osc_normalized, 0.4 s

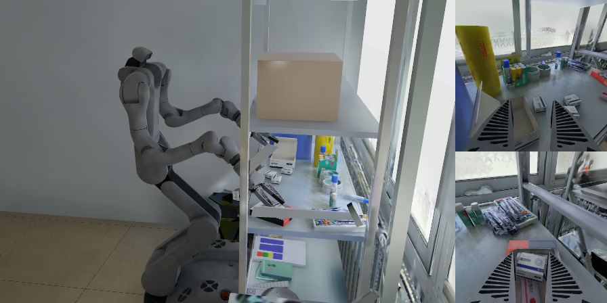R 377 -381 52, 69 -41 -59, -51 -86 0, 63. L 359 164 137, 76 -51 -41, -56 -83 0, 78. Base. Camera 307 -1879 828, -8 94 -34, 100 9 0

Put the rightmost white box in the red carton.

[-0.023, 0.067, 0.160, -0.001, -0.011, 0.062, -0.06, 0.000, 0.000, 0.000, 0.000, 0.000, 0.000, -0.33, 0.000, 0.000, 0.000]
